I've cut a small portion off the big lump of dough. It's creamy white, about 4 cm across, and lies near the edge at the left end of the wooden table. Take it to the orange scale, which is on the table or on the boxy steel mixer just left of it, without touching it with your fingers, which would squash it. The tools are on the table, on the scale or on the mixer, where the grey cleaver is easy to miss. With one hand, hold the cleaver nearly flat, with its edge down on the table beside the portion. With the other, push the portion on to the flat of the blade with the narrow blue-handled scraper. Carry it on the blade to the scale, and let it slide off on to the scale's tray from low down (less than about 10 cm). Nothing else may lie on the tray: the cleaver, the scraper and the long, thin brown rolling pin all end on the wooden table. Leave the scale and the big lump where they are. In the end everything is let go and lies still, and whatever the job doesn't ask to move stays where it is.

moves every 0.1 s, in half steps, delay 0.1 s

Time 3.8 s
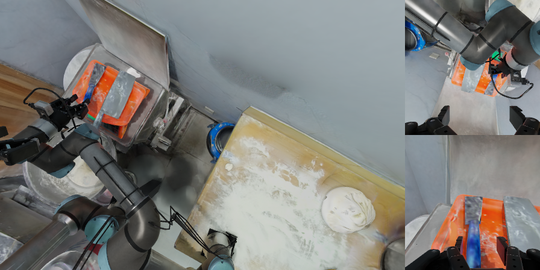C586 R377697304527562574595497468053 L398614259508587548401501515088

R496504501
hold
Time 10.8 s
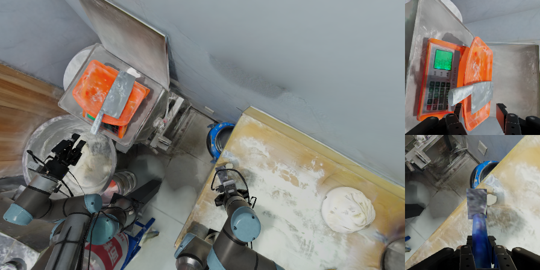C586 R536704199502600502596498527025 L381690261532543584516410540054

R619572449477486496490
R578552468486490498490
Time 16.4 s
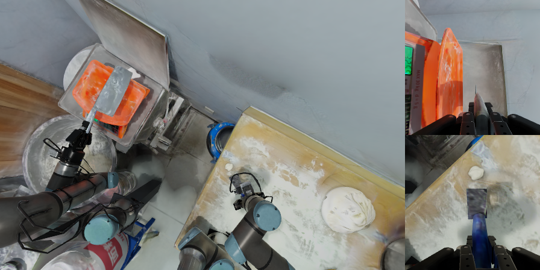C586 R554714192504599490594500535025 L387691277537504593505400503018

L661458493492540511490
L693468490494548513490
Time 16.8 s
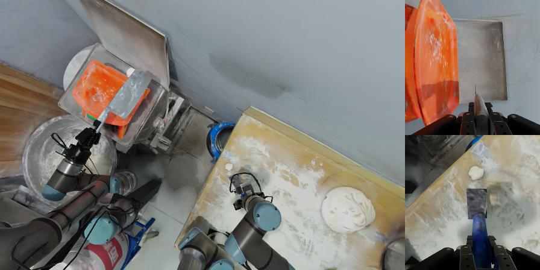C586 R554714192504599490594500535025 L405686276550509586510401505018

L726534472502552510490
L726552467504550510490
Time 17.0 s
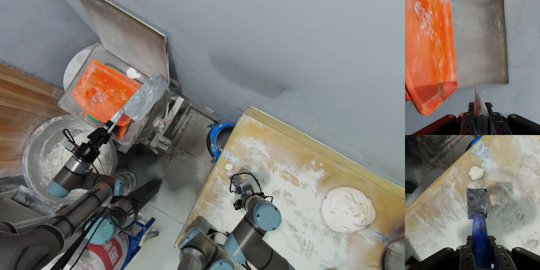C586 R554714192504599490594500535025 L421687275561511579514401504018

L720570459505548507490
L715584454507546507490
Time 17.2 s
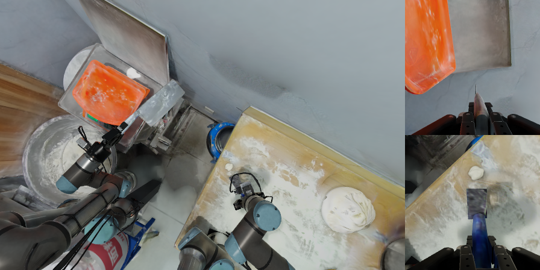C586 R554714192504599490594500535025 L435690273568512572516401501018

L706596445509542505490
L701606438509540505490
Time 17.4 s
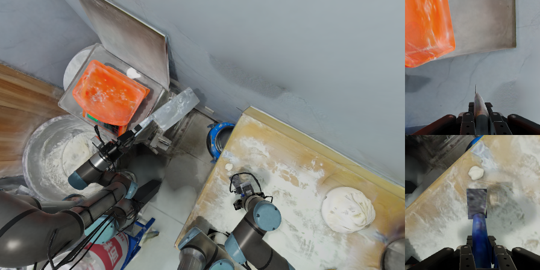C586 R554714192504599490594500535025 L447695270575512565517401498018

L691616425509536503490
L683624417510534500490
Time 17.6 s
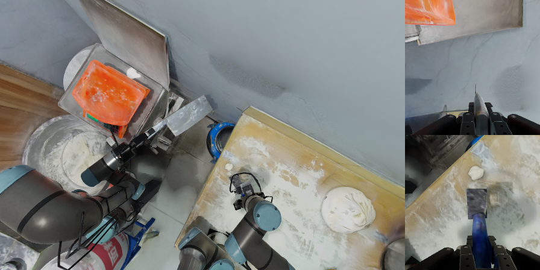C586 R554714192504599490594500535025 L459701267580511559517402495018

L669630405510532500490
L660636396510530498490
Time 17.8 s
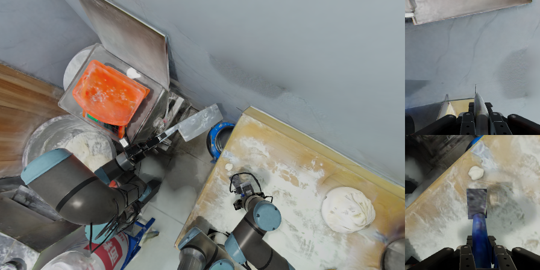C586 R554714192504599490594500535025 L468707263583511555517402493018

L643642382510528498490
L630646372508528499490
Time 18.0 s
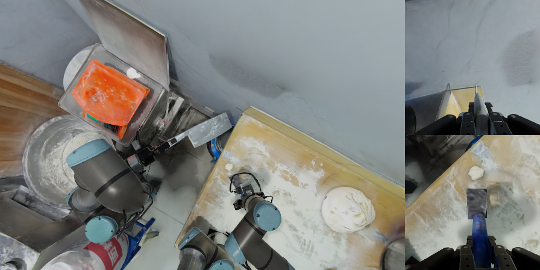C586 R554714192504599490594500535025 L478715257586509550517402490018

L603644370508524499490
L579642370506520499490
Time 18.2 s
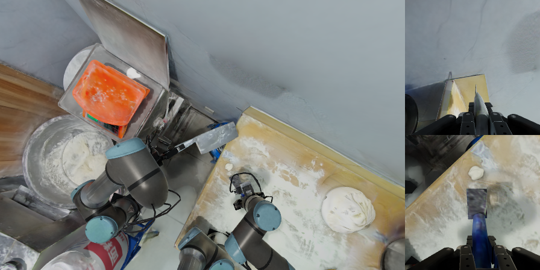C586 R554714192504599490594500535025 L488726248589508544515402486018

L550616395506516499490
L530592418504510499490
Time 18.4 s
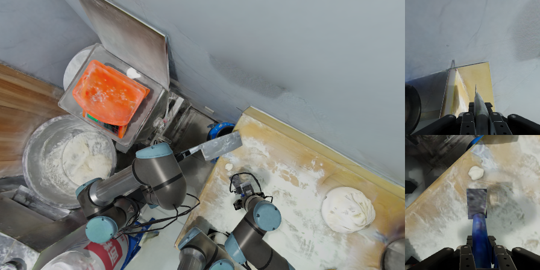C586 R554714192504599490594500535025 L491732242591507541515402485018

L514560447502506500490
L505536469
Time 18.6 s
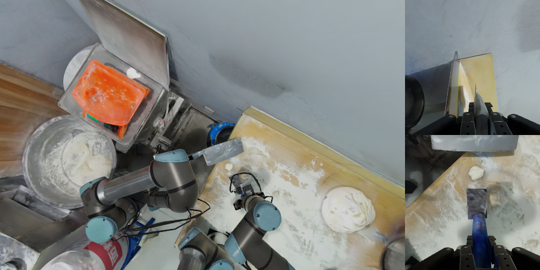C586 R554714192504599490594500535025 L493738237592507539514402484018

L503520483
L501510492
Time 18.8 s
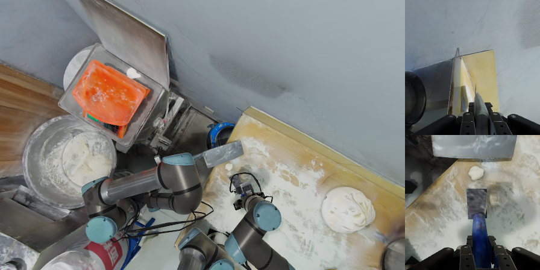C586 R554714192504599490594500535025 L494740235592507538514402483018

L501506496
hold
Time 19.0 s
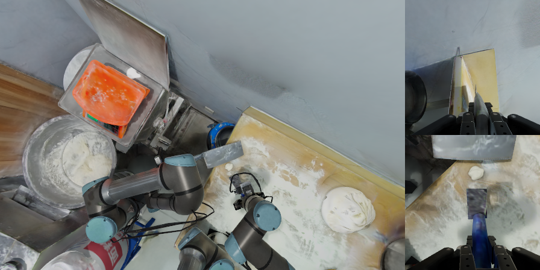C586 R554714192504599490594500535025 L494741234592507538514402483018

hold
hold
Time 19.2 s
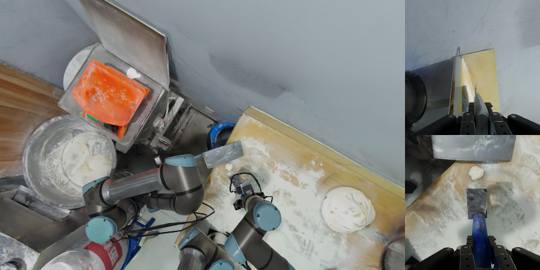C586 R554714192504599490594500535025 L494741234592507538514402483018

hold
hold
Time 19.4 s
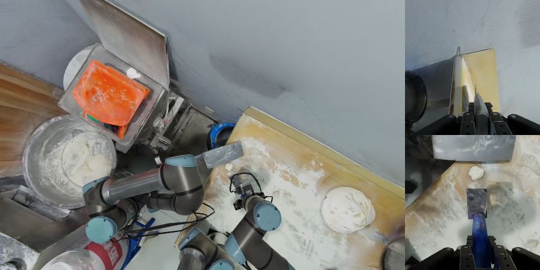C586 R554714192504599490594500535025 L494742234592507538514402483018

hold
R500510502 L500506500
R498522502 L500516500
R497538505502500502490 L500530500
R495552507 L500540500
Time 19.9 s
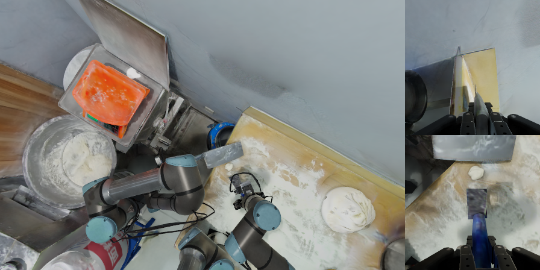C586 R554715192504599490594500535025 L494743234592507538514402483018

R492552515 L500544500
R489548522 L498544500
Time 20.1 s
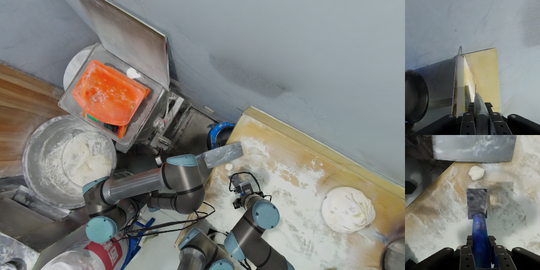C586 R554718192504600491594500535025 L494745234592507538514402483018

R487536532 L498536500
R484524541 L498528500
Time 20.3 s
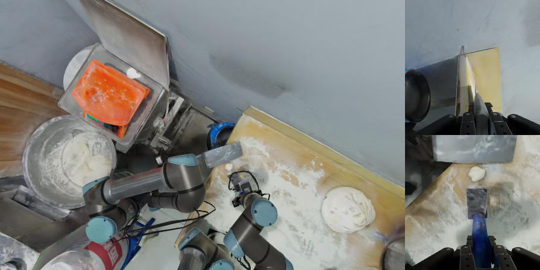C586 R553721193503600491594500535025 L494748234592507538514402483018

R481514548 L500518500
R480508554 L500512500
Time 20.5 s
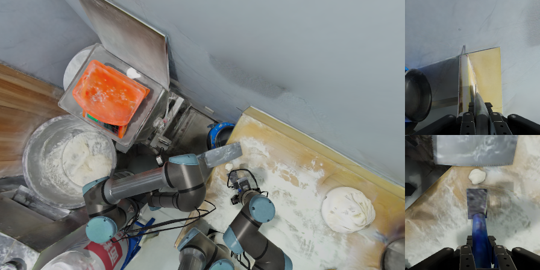C586 R552722195503600491594500535025 L494749234592506538514402483018

R479502558 L500508500
R479498560 L500504500
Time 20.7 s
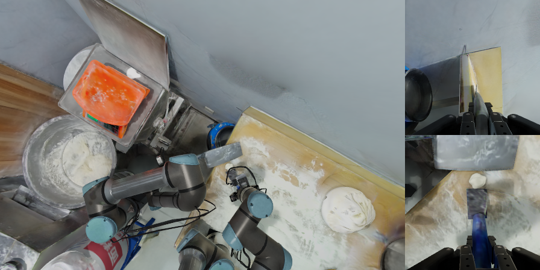C586 R551723199503600491594500535025 L494750234592506538514402483018

R479494560
R479490560
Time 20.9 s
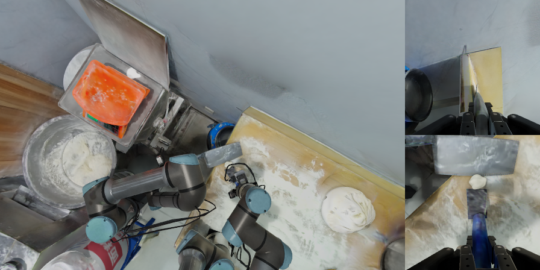C586 R550723202503600491594500535025 L494750234592507538514402483018

R479488560
R479486560
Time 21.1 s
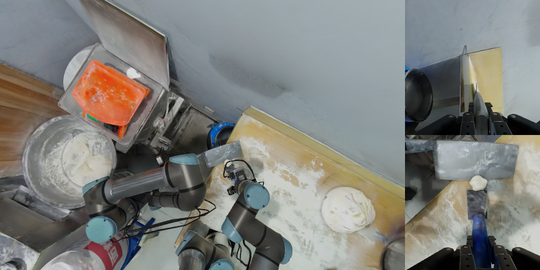C586 R549722206503600491594500535025 L494750234592507538514402483018

R479486560
R479486558
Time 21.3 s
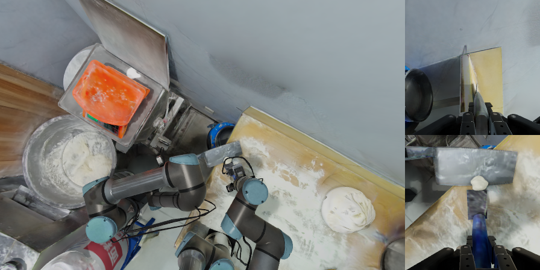C586 R547722209503600491594500535025 L494750234592507538514402483018

R481488549
R484488541
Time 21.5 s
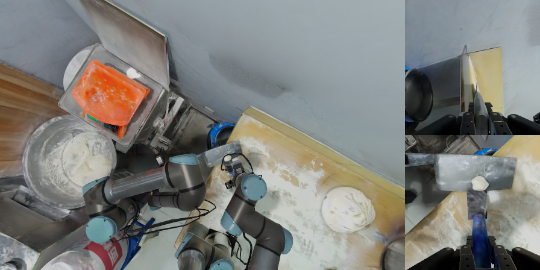C586 R546721213503600491594500535025 L494750234592507538514402483018

R495486517
R501484494
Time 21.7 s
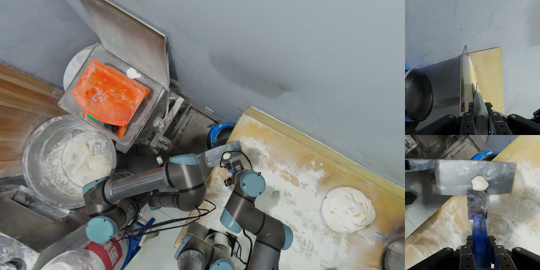C586 R545720215503600491594500535025 L494750234592507538514402483018

R514474461
R522464436
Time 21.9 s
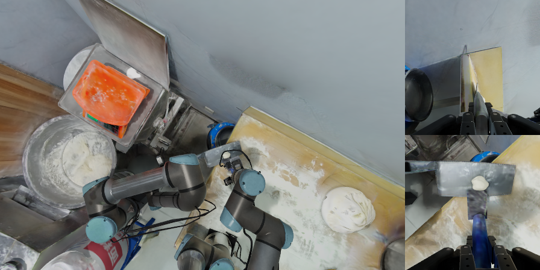C586 R545720215503600491594500535025 L494750234592507538514402483018

R531454412
R536446397
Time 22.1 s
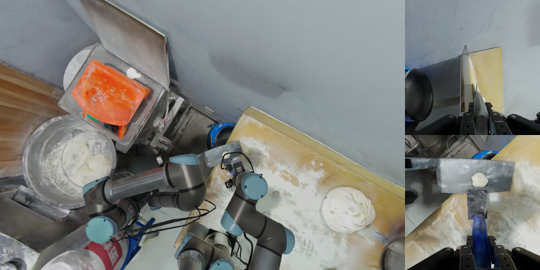C586 R547717210503600491594500535025 L494750234592507538514402483018

R533450404
R529454414
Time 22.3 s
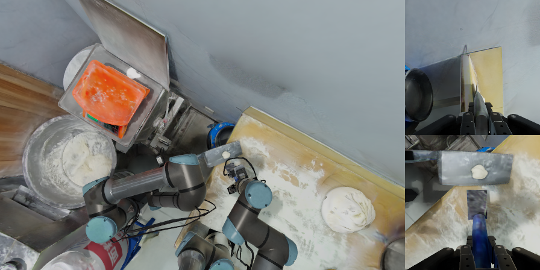C586 R549715205503600491594500535025 L494750234592507538514402483018

R521468440
R512480462
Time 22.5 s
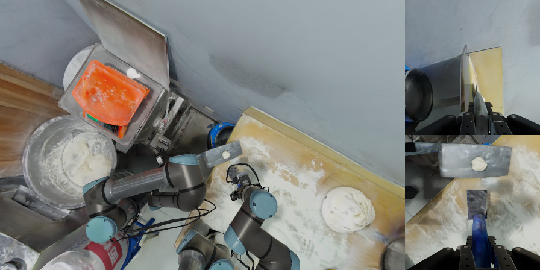C586 R551711199503600491594500535025 L494750234592507538514402483018

R507490479
R502494489
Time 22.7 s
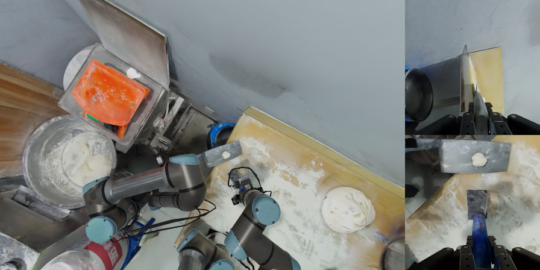C586 R552710197503600491594500535025 L494750234592507538514402483018

R501498496
hold
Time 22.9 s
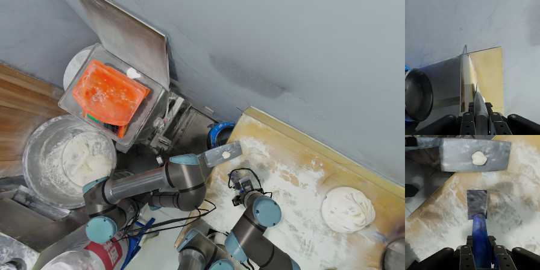C586 R552710197503600491594500535025 L494750234592507538514402483018

hold
hold
